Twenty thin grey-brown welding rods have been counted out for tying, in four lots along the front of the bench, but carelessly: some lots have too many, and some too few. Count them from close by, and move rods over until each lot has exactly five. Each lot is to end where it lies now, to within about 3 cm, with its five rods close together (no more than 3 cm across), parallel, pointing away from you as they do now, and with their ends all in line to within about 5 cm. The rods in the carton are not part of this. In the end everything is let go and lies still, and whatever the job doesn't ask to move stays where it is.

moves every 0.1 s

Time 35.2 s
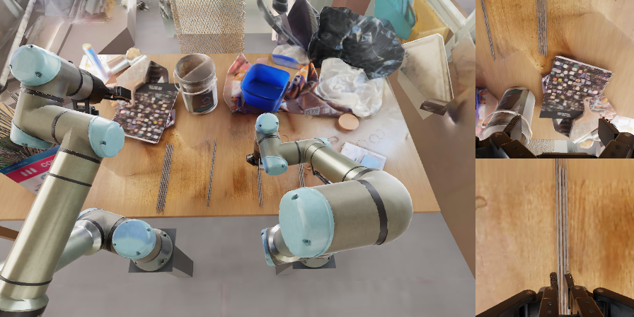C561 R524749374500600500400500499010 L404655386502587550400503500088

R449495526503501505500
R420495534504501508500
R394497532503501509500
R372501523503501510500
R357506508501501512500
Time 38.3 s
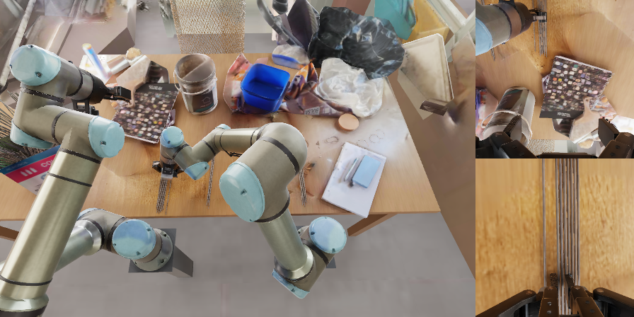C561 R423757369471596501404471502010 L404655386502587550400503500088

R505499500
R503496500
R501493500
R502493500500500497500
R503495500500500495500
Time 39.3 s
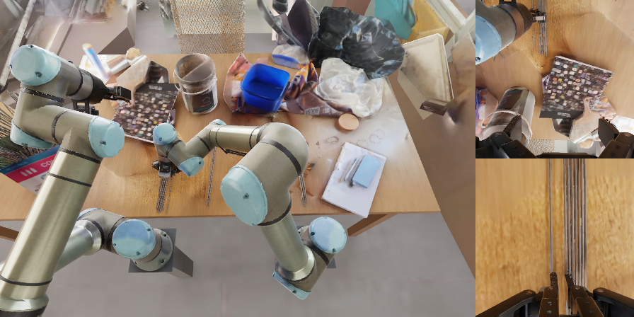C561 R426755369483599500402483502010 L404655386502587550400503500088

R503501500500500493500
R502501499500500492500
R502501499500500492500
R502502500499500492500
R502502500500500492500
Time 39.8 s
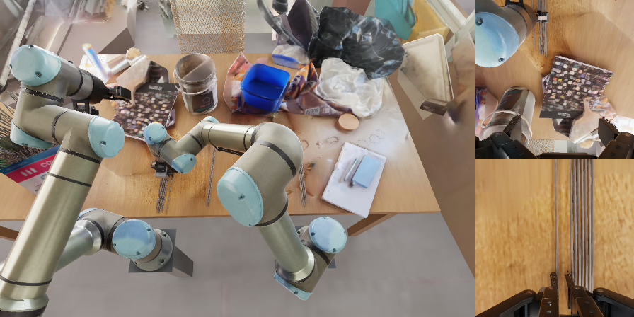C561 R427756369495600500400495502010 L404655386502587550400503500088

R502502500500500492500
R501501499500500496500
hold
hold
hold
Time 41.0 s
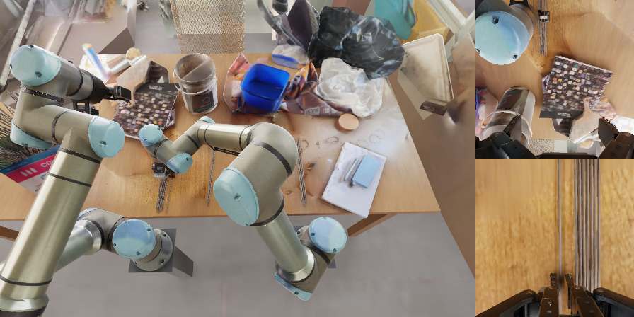C561 R428758369500600500400500502010 L404655386502587550400503500088

hold
hold
R500501500500500500490
R500500500500500500489
R500500500500500500490
hold
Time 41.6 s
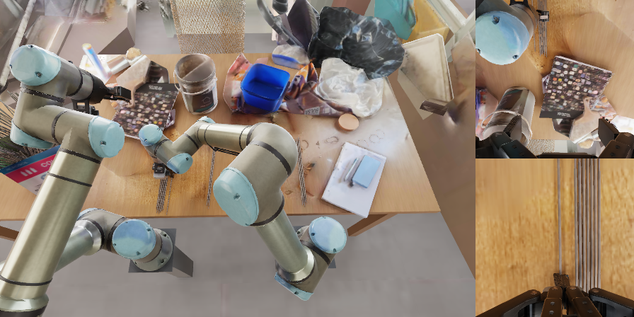C561 R428758369500600500400500502002 L404655386502587550400503500088

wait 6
R500497500
R500495500
R500489500
R500484501
R500481501
R499482501
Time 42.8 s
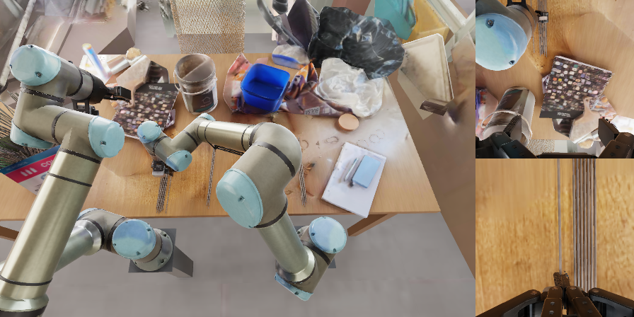C561 R428753369500600500400500502002 L404655386502587550400503500088

R499482501
R499486500
R500492500
R500497500
hold
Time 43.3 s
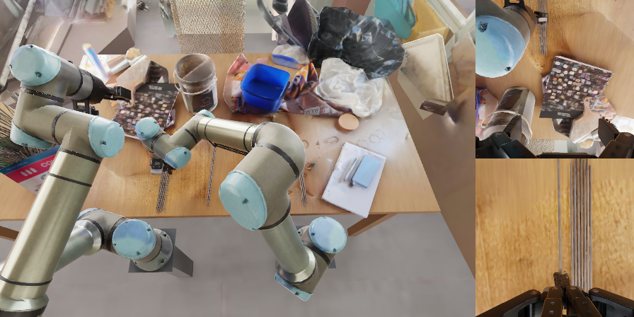C561 R428749369500600500400500502002 L404655386502587550400503500088

hold
hold
hold
R512501504
R542503511500501500498
R577506517500503500498
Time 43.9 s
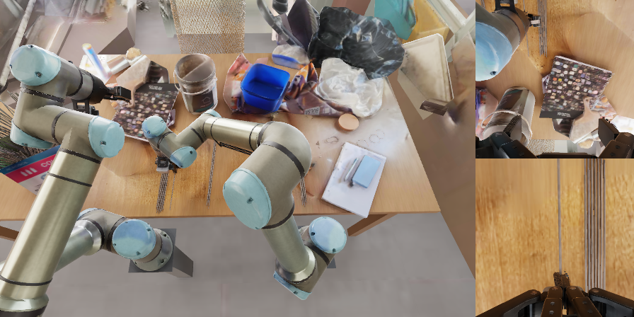C561 R437750371500600500400500503002 L404655386502587550400503500088

R598509514500504500498
R594510506500504500498
R567508500
R531504499
R508501500
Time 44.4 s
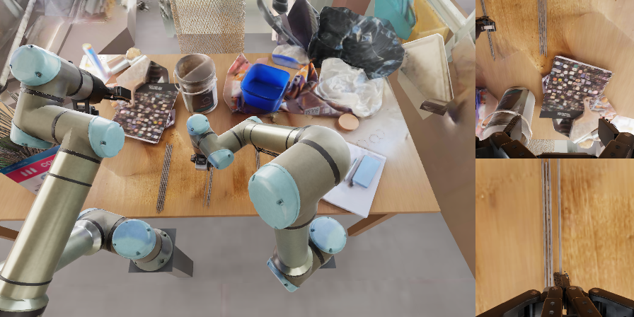C561 R468753374500600500400500507002 L404655386502587550400503500088

hold
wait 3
R502505500
R505509500
R505510499
R503508499
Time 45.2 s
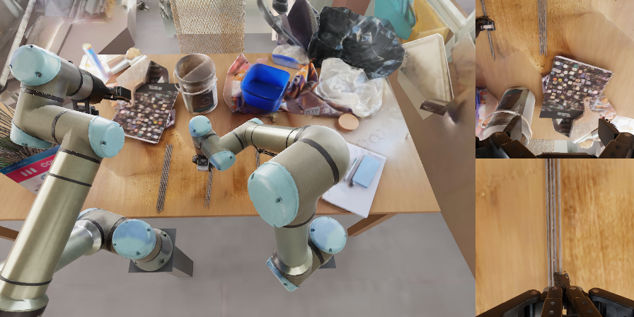C561 R469755374500600500400500507002 L404655386502587550400503500088

R501508500
R500507500
R500506500
R500503500500500500514
R500502499500500500508
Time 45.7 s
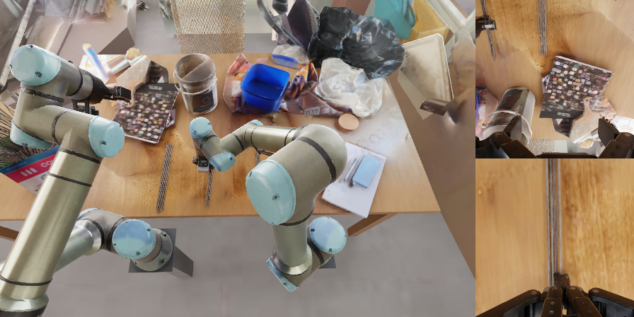C561 R469757374500600500400500507008 L404655386502587550400503500088

R500501499500500500508
hold
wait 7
R500495500
R500489500
R500483501
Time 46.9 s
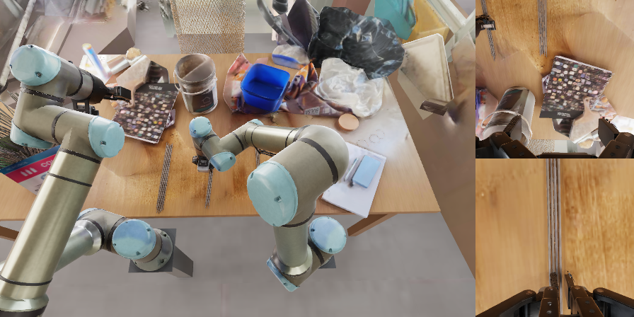C561 R469755374500600500400500507010 L404655386502587550400503500088

R500482501
R500482501
R500488501
R499494501
hold
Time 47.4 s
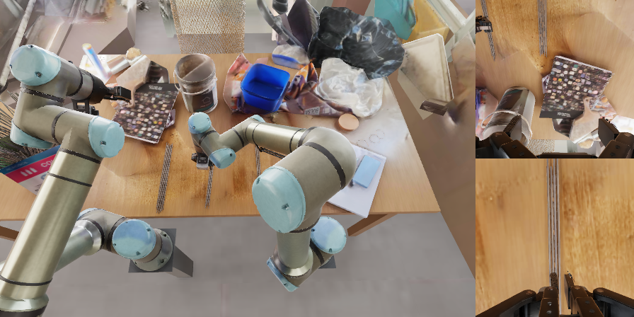C561 R469750374500600500400500507010 L404655386502587550400503500088

hold
R469502503501500505500
R401509503503498517500
R341516491503495527500
R383512488501496520500
R422509483499497513500
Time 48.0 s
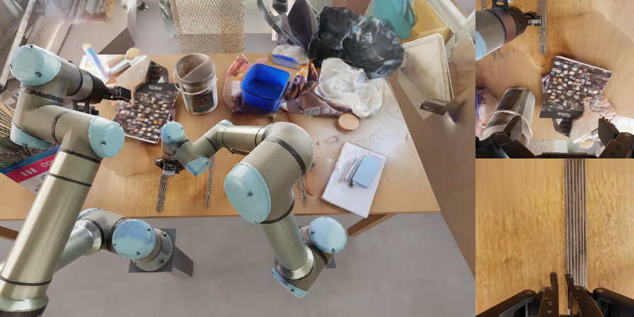C561 R426754371474597501403474502010 L404655386502587550400503500088

R471503493499499505500
R477503494500499504500
R501500501
hold
hold
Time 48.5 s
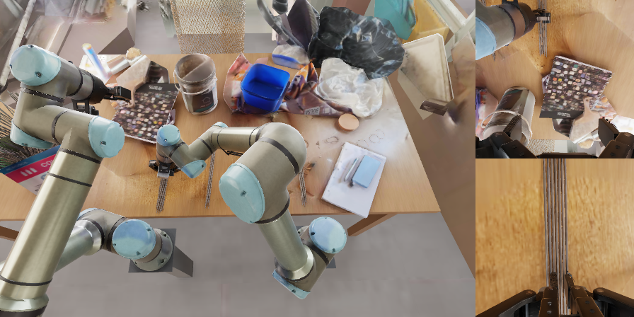C561 R420755369471596500404471502010 L404655386502587550400503500088

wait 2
R500501500
R501504500
R500505500
R501506500
R500505500
R500505500
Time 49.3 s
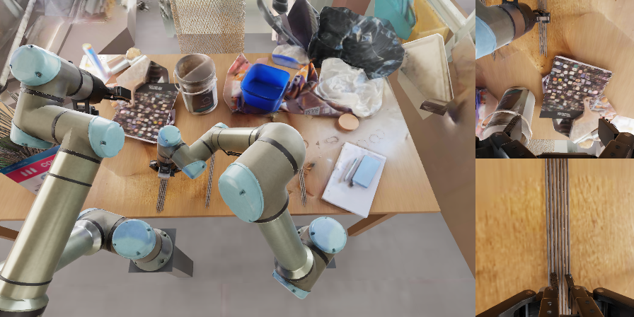C561 R420756369470596501405470502010 L404655386502587550400503500088

R500504500
R500503500
R501502500
R502502500
R504502499
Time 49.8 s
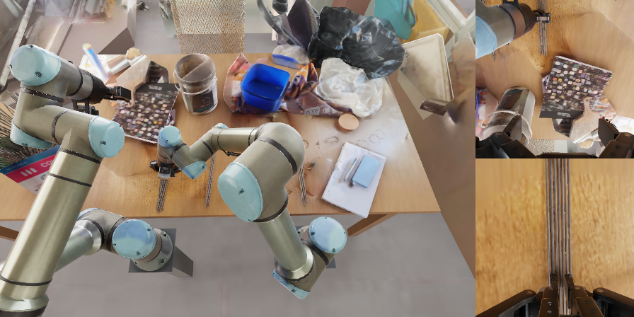C561 R420757369470595501405470502010 L404655386502587550400503500088

R506501499
R507501499
R507500499
R505499499
R502496500
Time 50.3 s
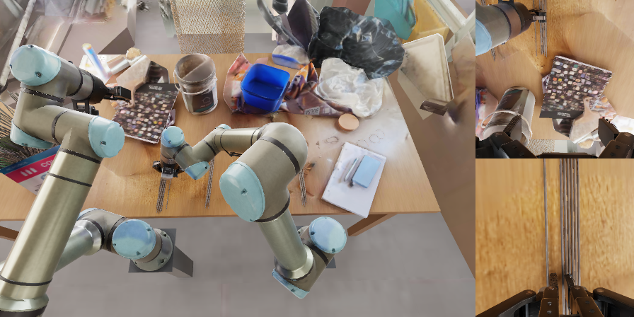C561 R423757369471596501404471502010 L404655386502587550400503500088

R500493500
R501493500500500497500
R502495500500500494500
R503497500500500493500
R503499500500500493500
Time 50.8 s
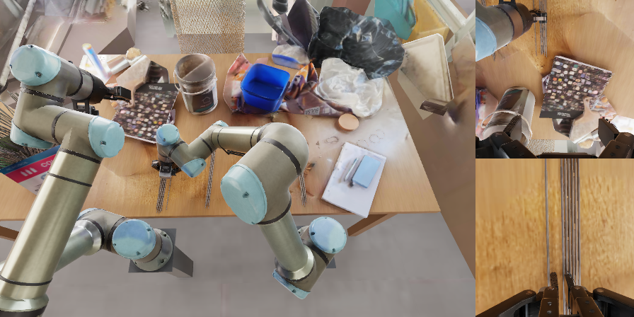C561 R424755369477597501403477502010 L404655386502587550400503500088

R503500499499500494500
R502500499499500494500
R502500499499500494500
R502501500500500493500
R502502500500500493500
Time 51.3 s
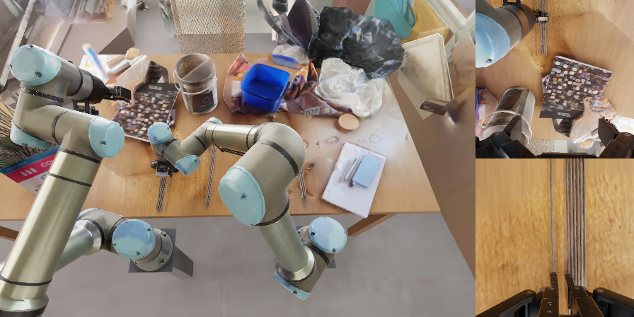C561 R425755369487599500401487502010 L404655386502587550400503500088

R502502499500500492500
R502502499500500492500
R502502499500500492500
R502503499499500493500
R501502499499500495500
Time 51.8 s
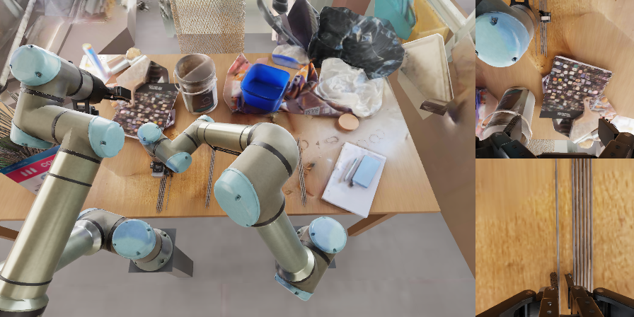C561 R426756369499600500400499502010 L404655386502587550400503500088

hold
hold
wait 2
R500502500
R501506500
R501507500
